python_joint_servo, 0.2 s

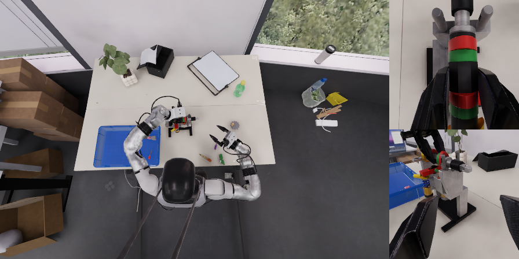R joints 5 -70 -5 -15 69 -2 43, 282 -154 194, 60 80 -6, 80 -60 -1, 59. L joints -107 50 -78 19 -51 42 -62, 346 32 185, 11 -50 -86, -99 -11 -6, 25. Camera 19 -43 1053, 30 0 -95, 3 -100 1
right.servo_j([0.087, -1.230, -0.080, -0.267, 1.198, -0.040, 0.742])
right.gripper.move(0.059)
left.servo_j([-1.863, 0.867, -1.365, 0.325, -0.884, 0.738, -1.083])
left.gripper.move(0.025)

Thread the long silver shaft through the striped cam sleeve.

right.gripper.move(0.060)
left.servo_j([-1.852, 0.871, -1.364, 0.317, -0.884, 0.732, -1.073])
left.gripper.move(0.011)
